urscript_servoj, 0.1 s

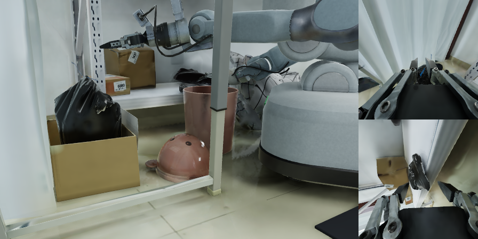R joints -101 75 15 105 108 28 -9, 359 -253 214, 91 -19 -37, -36 8 -93, 78. L joints 87 -63 -24 -121 -27 9 -39, 478 345 413, 93 33 -18, 34 -94 0, 20. Camera -10 1095 415, 32 -92 -24, -94 -33 0
servoj([-1.7568, 1.3093, 0.2677, 1.8347, 1.8930, 0.4892, -0.1555]) # right
rq_move(59) # right
servoj([1.5225, -1.1071, -0.4134, -2.1200, -0.4677, 0.1565, -0.6795]) # left
rq_move(204) # left

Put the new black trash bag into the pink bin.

servoj([-1.7308, 1.2993, 0.2622, 1.8230, 1.8987, 0.4981, -0.1416]) # right
rq_move(58) # right
rq_move(205) # left
